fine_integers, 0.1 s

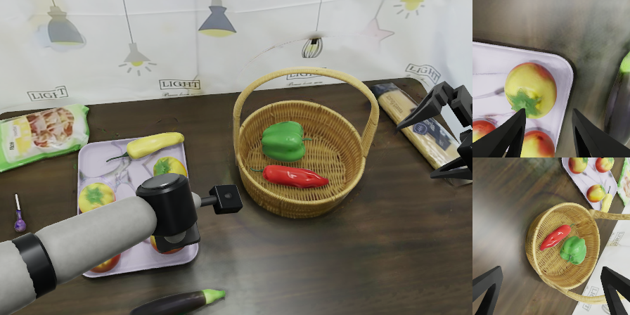R 336 -305 261, 23 64 -73, 71 40 58, 89. L 396 71 99, 13 -2 -99, -99 1 -13, 41. Camera 24 85 842, 54 -17 -82, -31 -95 0
33607,-30473,26089,-12513,-25655,-11121,8916,39565,7119,9888,-21472,21791,-1701,4100

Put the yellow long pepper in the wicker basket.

33593,-30497,26089,-12526,-25663,-11114,8913,43104,8036,10385,-21419,21670,-2580,4171
